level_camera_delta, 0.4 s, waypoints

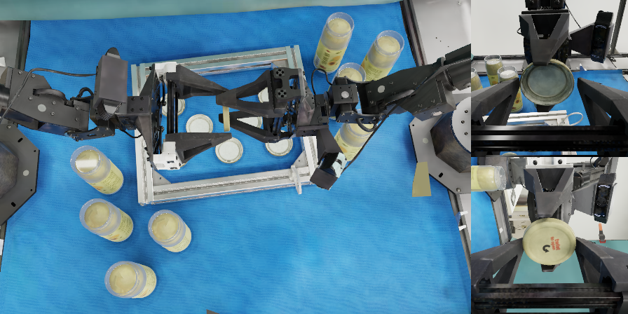R -17 535 251, -100 0 -7, 0 -100 0, 54. L -29 535 248, 100 0 4, 4 1 -100, 62. Camera 784, -1 95 32, 100 1 0

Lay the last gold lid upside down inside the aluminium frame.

R500500501500500500509 L499499501498500500479
